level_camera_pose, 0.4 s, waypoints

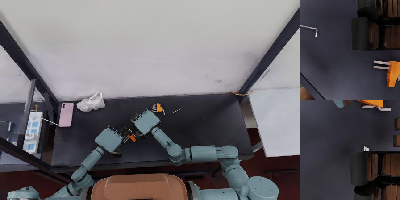R -29 1209 430, 16 98 -14, 24 -18 -95, 77, tips -75 -64 115, -95 -154 118, -71 -164 116, -14 -82 62, 6 -92 53. L -147 1223 343, -3 98 -19, 21 19 96, 117, tips -79 58 118, -105 187 105, -81 201 100, -12 82 61, 8 92 52. Camera 1284, 1 89 45, 100 -1 0
R493802357516598486524482405077t500500500i500500500m500500500r500500500l500500500 L463806336497598481521519596117t500500500i500500500m500500500r500500500l500500500

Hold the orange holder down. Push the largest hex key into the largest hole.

R494799358516598486524482405077t501499499i499499500m500501500l500500499 L463803336497598482520518596117t499501500m499502499
